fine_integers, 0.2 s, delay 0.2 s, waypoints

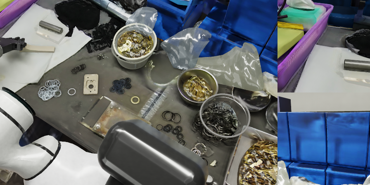R 426 -321 196, 93 25 -25, 27 -96 2, 64. L 312 676 53, 76 24 -60, 29 -96 0, 14. Camera -49 -70 919, 42 28 -87, 55 -83 0
42559,-32075,19550,-23493,-3333,-18208,6420,31240,67607,5324,-26665,-3992,-13315,1437

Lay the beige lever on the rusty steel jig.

42559,-32075,19550,-23493,-3333,-18208,6420,30825,64278,9889,-26677,-3940,-13311,0
